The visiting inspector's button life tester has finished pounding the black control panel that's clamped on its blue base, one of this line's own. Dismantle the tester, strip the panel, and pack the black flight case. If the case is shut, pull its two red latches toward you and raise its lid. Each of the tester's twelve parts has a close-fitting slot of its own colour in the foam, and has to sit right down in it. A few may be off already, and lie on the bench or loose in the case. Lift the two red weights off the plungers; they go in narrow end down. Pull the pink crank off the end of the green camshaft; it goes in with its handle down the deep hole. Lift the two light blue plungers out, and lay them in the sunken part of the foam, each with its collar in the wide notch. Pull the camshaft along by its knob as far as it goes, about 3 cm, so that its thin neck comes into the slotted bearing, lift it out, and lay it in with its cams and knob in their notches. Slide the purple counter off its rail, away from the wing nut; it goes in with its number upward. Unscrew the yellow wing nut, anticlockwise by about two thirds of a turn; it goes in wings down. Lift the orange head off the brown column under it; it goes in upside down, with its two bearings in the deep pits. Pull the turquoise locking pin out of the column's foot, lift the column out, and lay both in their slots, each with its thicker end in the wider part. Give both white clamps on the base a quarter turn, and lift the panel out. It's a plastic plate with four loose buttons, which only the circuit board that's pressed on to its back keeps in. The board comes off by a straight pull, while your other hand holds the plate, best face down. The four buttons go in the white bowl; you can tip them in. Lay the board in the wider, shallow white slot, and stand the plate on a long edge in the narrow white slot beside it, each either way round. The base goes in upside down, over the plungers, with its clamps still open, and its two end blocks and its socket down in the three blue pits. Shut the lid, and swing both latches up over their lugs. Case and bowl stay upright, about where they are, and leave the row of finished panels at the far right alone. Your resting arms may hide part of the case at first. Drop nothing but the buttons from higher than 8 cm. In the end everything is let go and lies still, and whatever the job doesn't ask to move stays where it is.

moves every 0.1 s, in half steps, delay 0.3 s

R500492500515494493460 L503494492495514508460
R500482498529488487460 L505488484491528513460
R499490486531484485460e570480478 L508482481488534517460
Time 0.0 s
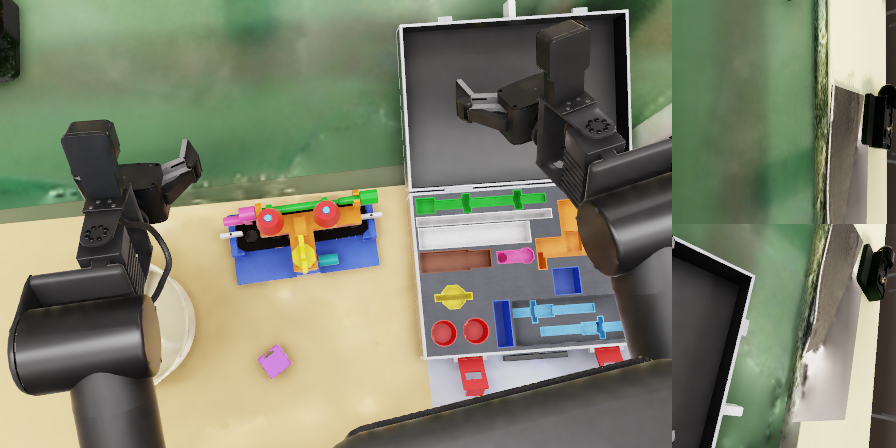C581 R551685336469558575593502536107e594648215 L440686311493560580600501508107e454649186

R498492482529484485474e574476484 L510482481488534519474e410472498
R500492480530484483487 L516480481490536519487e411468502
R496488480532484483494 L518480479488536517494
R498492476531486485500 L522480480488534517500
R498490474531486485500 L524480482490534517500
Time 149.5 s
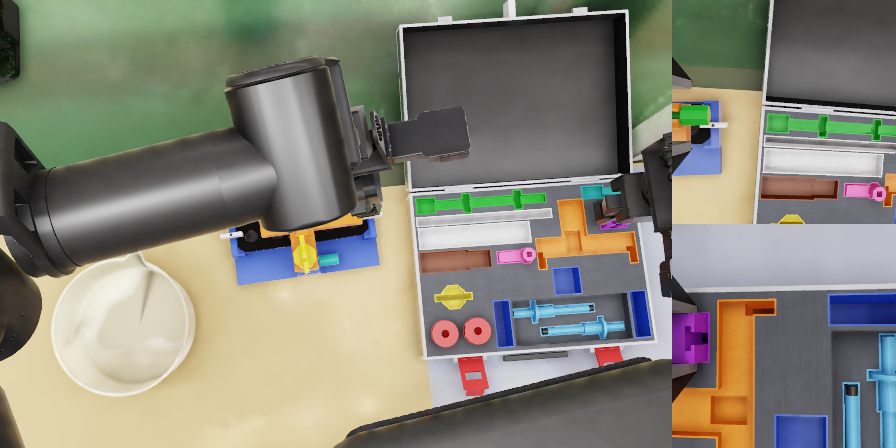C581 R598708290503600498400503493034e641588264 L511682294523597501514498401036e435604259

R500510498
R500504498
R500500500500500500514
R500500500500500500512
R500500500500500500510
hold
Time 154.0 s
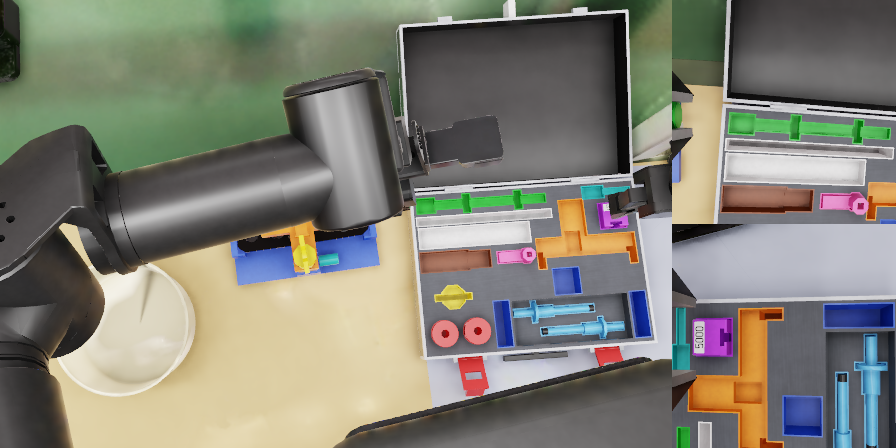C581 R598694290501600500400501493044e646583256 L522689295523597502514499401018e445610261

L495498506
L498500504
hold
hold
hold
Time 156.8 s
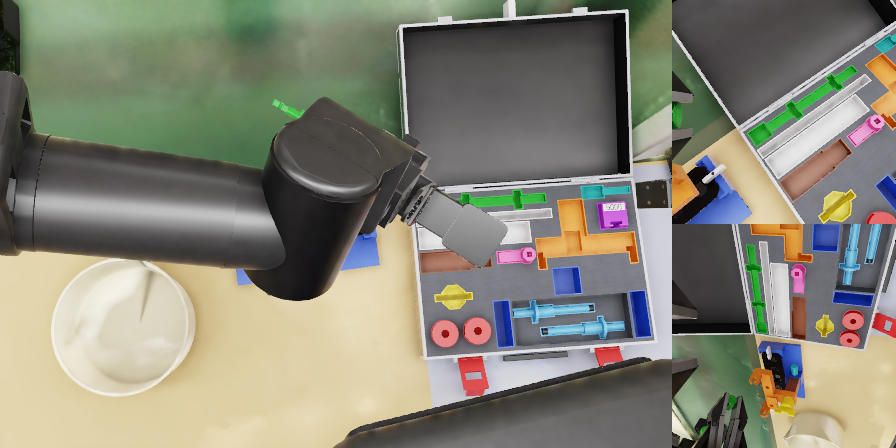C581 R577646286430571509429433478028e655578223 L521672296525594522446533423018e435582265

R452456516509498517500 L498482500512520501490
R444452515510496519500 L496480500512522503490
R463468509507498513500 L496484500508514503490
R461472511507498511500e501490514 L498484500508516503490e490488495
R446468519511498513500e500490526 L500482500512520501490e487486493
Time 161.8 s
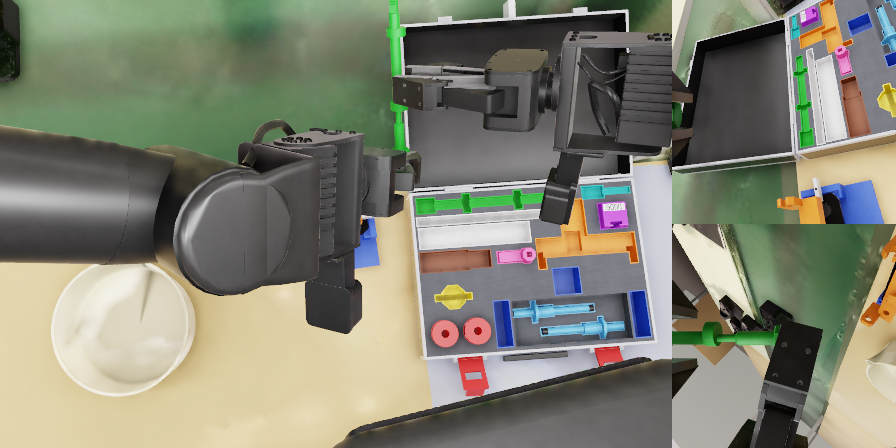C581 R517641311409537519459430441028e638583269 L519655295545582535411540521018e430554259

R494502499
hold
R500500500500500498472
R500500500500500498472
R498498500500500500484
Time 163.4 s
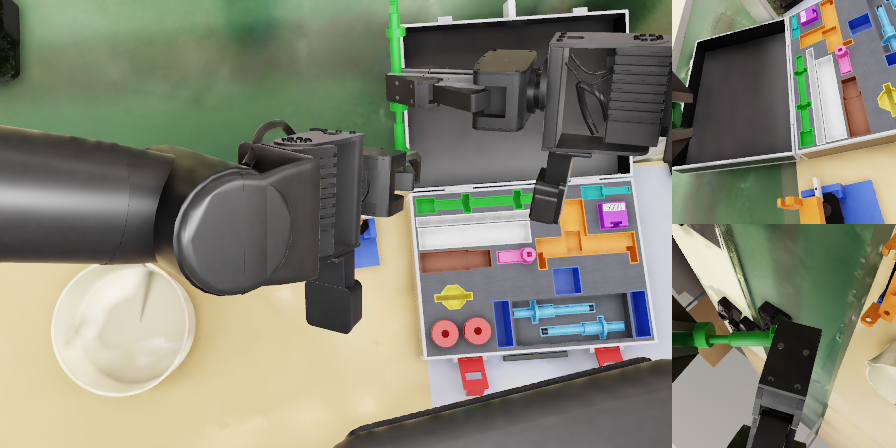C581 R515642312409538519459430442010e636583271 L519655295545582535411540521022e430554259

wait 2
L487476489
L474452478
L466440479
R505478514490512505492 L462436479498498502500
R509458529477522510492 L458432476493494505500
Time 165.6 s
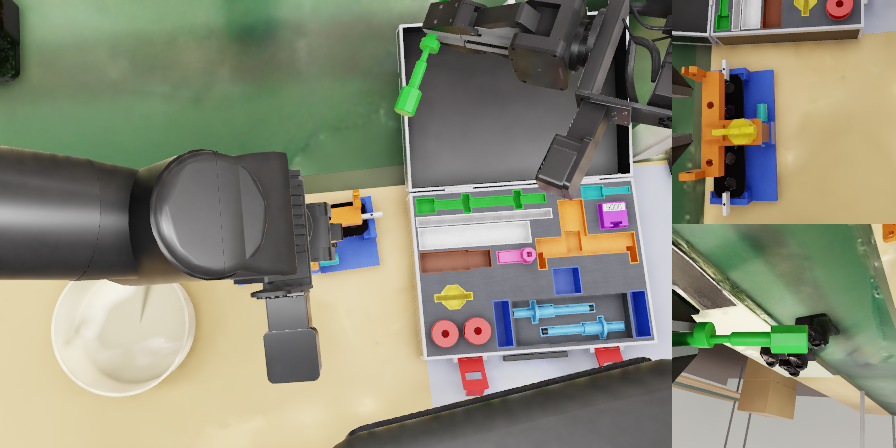C581 R525632323417542537460409513010e642581264 L491672276504600505401505488026e429555259

R524528496470516495492 L502506496
R529536494466518493492
R527540490466518493492
R527546486469518491492
R530552483469516487492
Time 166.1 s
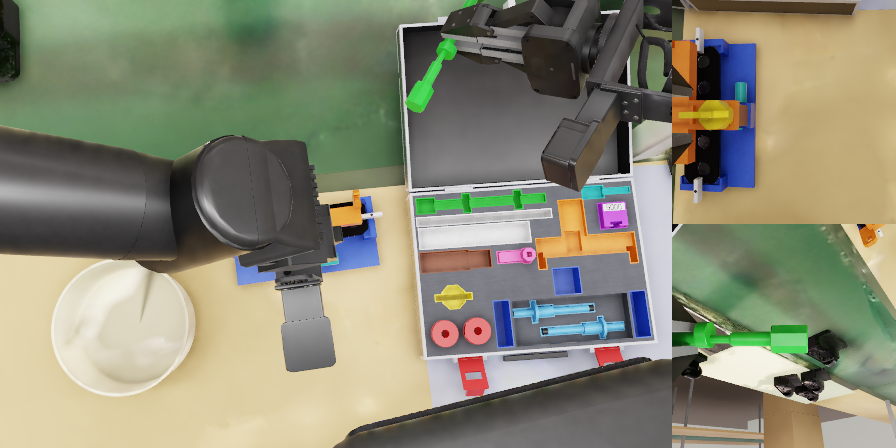C581 R530638323423553536461416538010e643581262 L491677275500600501401500485026e432560262

R528558478467516485492
R526560478469518485492 Le492512497
R523562472469516483492 Le492512497
R523564470470516479492
R521564470474516480492e486522517
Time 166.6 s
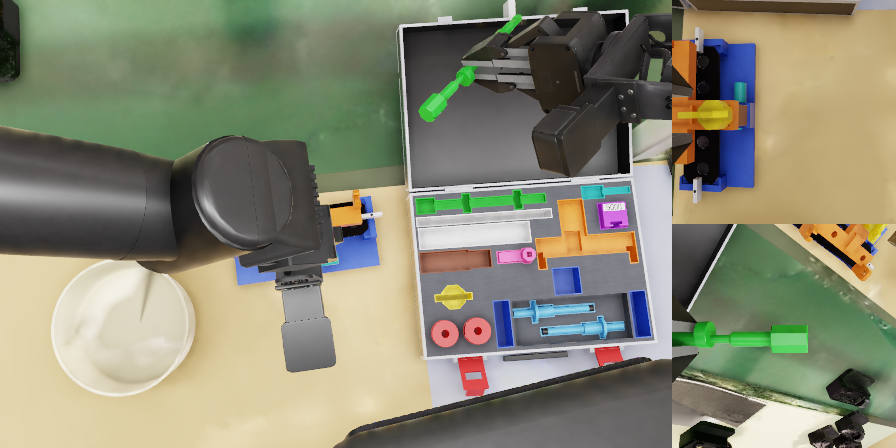C581 R538651319435570530462436566010e643582262 L491677275500600501401500485026e431561262

R519566468474516480492e482526519
R510542477483510488492
R508540477485510487492
R516554475480516480492
R506538476485508487492
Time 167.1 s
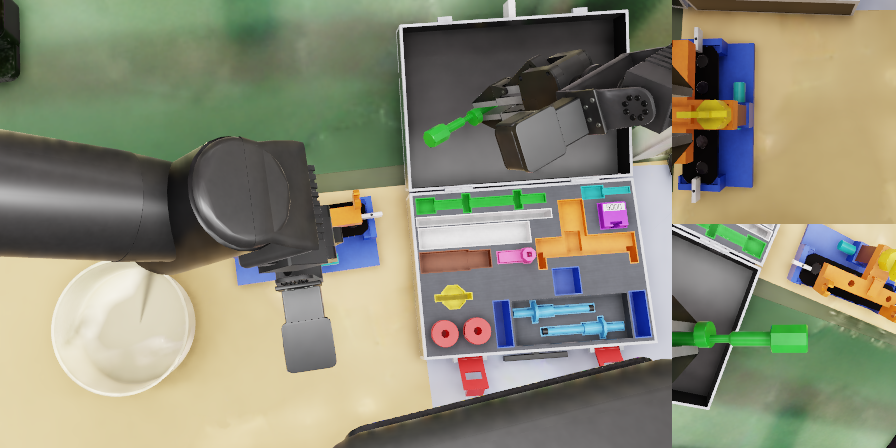C581 R543666313452585520463459584010e640585267 L491677274500600501401500485026e430562262

R508540477487510485492
R517556471482516478492
R506540476487510487492
R508542479489512485492
R514556473484518478492
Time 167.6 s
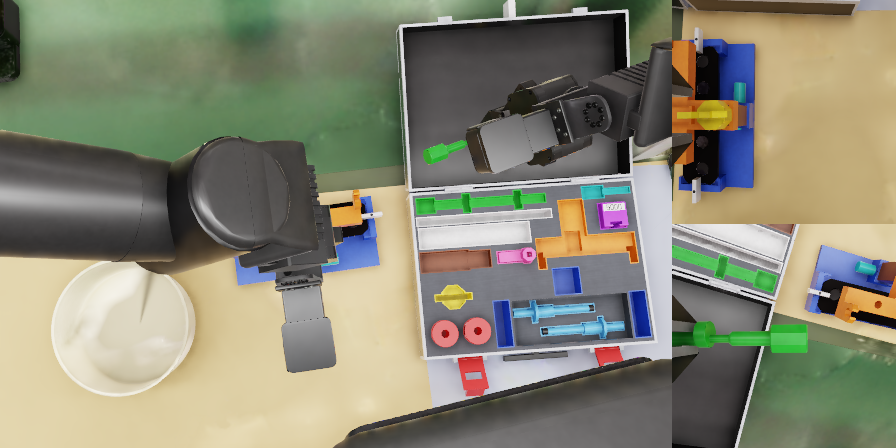C581 R547678307469594512470478593010e634589272 L491677274500600501401500485026e430562262

R502540476487510485492
R502534482491510487492
R508540481489514483492e467538513
R506542474489512485492e465542511 Le494510499
R500524482493508493492 Le494510497
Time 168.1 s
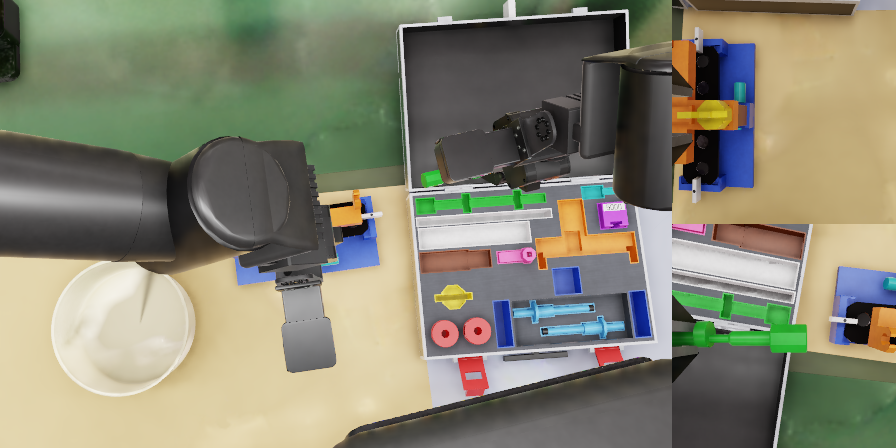C581 R550688302484599505478492597010e626595278 L491677274500600501401500485026e430562262

R501520488495506493492
R503520490497508492492
R501520486495508492492
R499516490495506493492
R501514494496504496492
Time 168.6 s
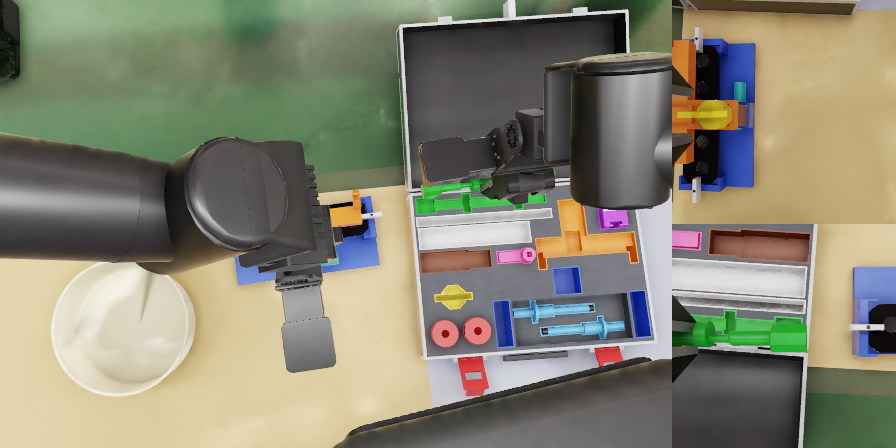C581 R552696298494600499486500599010e620601280 L491677274500600501401500485026e429563261

R503514492498504496492
R503514492499506494492
R501514490497506494492
R499510494e487496509
R498504498e493490509
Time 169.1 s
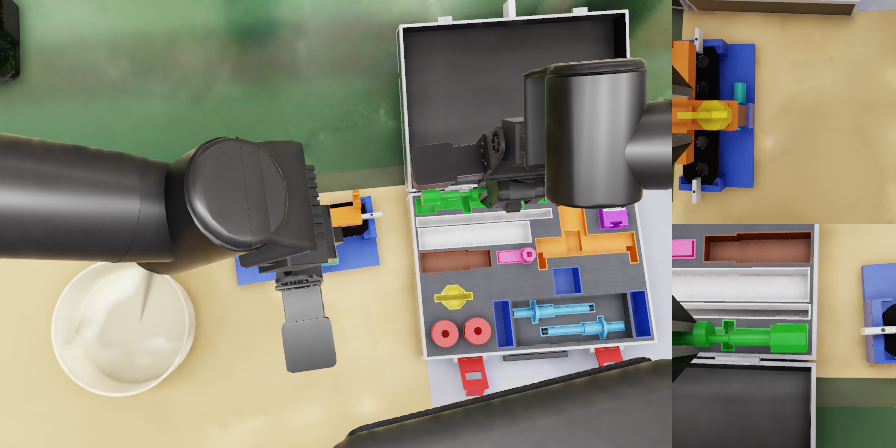C581 R552699296500600497491503600010e616604281 L491677274500600501401500485026e429563261

R501498506
hold
hold
hold
R500512500
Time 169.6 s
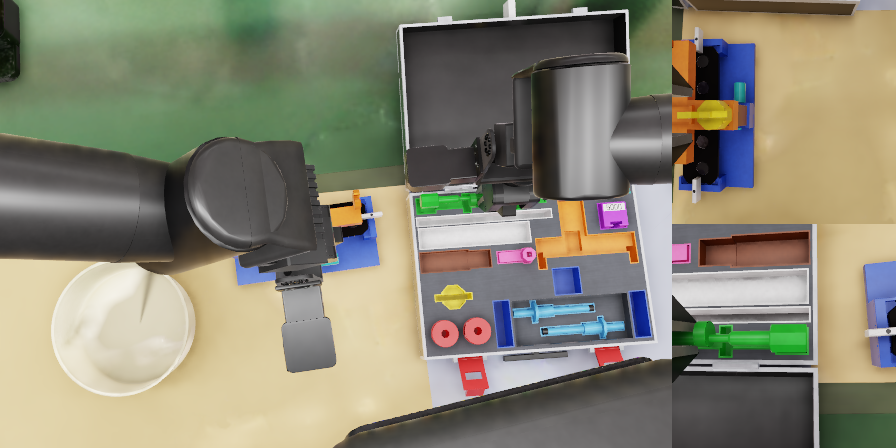C581 R552700295501600495493505600010e614605282 L491677274500600501401500485026e429563261

R500520500
R502522498498502502492
R500520498
R504518498
R502516498
R500512498e493494507
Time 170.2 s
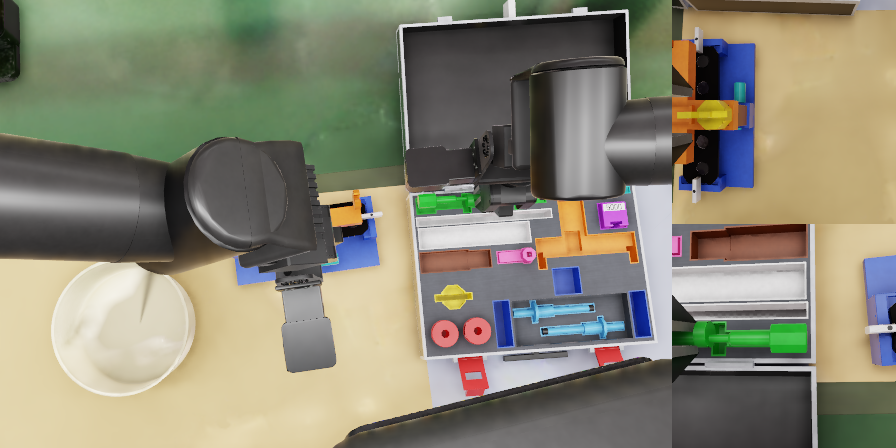C581 R552704296500600495494505600010e614606282 L491677274500600501401500485026e429563261

R500510496e493494507
R502510502
R500506502
hold
hold
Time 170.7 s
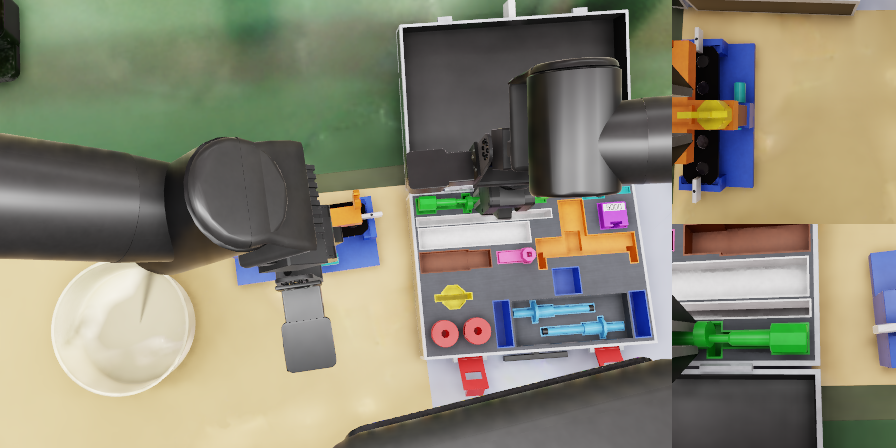C581 R552707295500600495494505600010e613606282 L491677274500600501401500485026e429563261

hold
R498502496
R498502496498500500492
R500504496
R502506498
R502506498
R502506498
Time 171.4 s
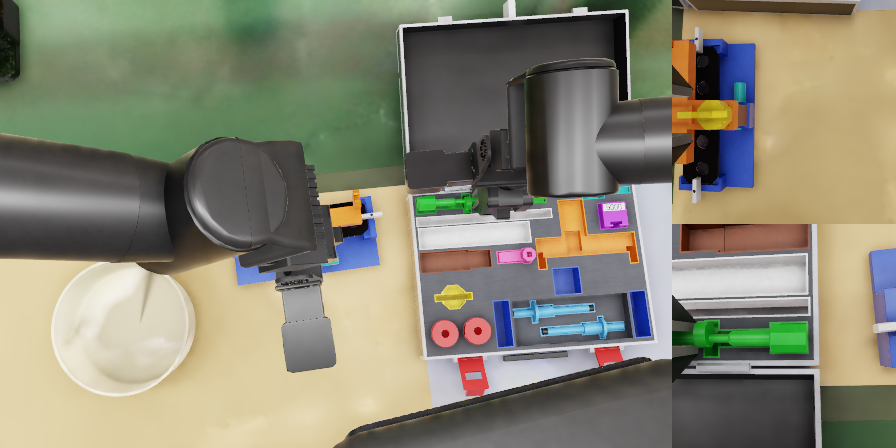C581 R552707295500600494494506600010e613606283 L491677274500600501401500485026e429563261

R500504498
R500502496
R500502496
hold
hold
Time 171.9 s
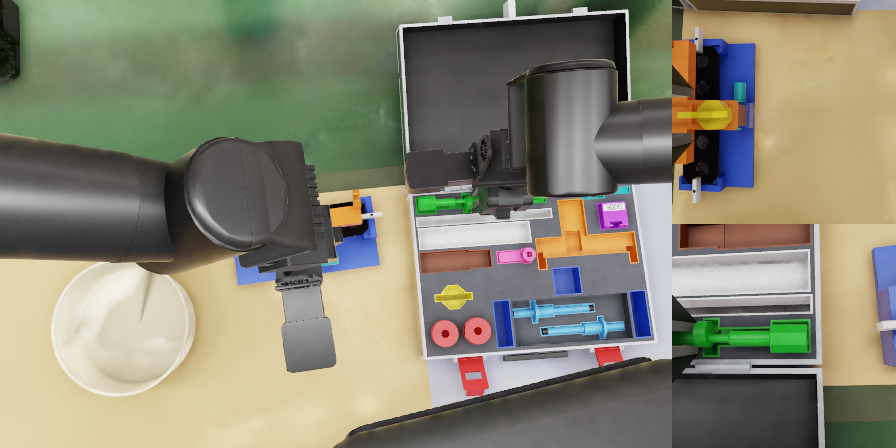C581 R552709295500600494494506600010e612606282 L491677274500600501401500485026e429563261

hold
R500500498500500500514
R500500500500500500512
R500500500500500500510
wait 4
R500480500
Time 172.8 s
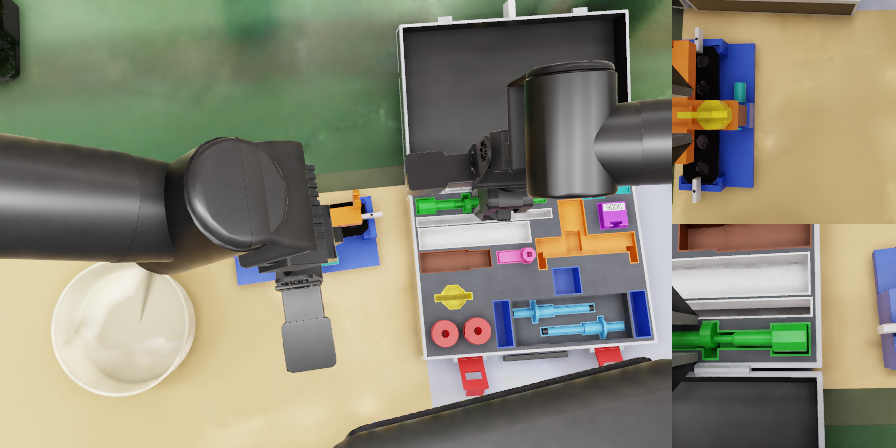C581 R552709295500600494494506600020e613606283 L491677274500600501401500485026e429563261

R500460500
R497428506
R497406506
R495436510
R497478510
hold
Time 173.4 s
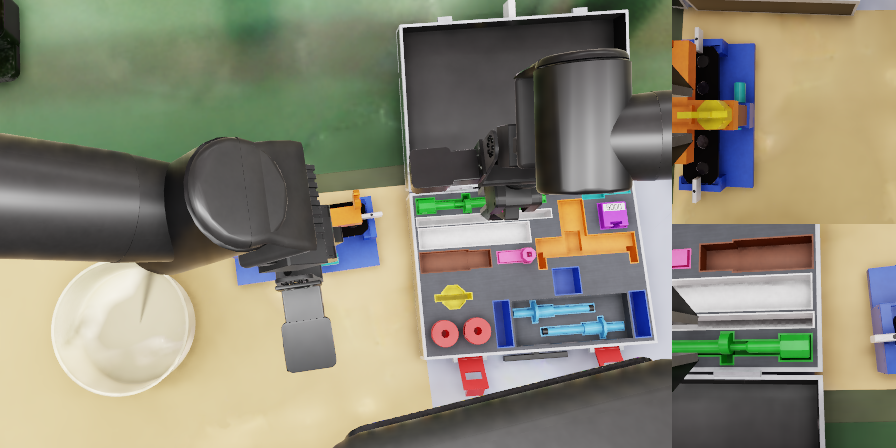C581 R552695294500600494494506600020e615602283 L491677274500600501401500485026e429563261

hold
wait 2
L500524502500496500500
L500542502500494500500
L500536498
L500530496
